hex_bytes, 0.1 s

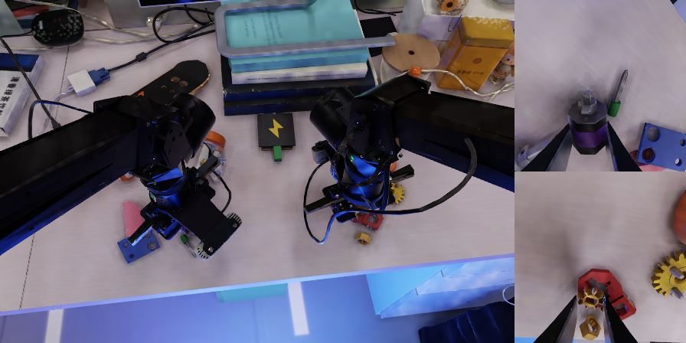R 155 585 255, 9 99 -5, 94 -7 33, 22. L -115 584 245, 2 100 -1, -66 1 -75, 29. Camera 605, 0 87 49, 100 0 0

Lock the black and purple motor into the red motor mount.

800800800800800800FFF800800800800800800FFF
